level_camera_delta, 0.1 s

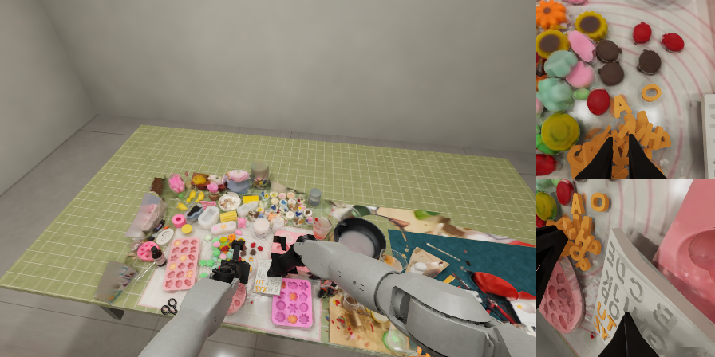R 5 915 449, -59 81 0, 80 58 18, 0. L -104 926 480, 14 78 62, 98 -2 -19, 12. Base. Camera 953, 0 70 72, 100 0 0

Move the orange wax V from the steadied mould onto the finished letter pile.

R500500500500500500500 L500500501500500500515 B500500500
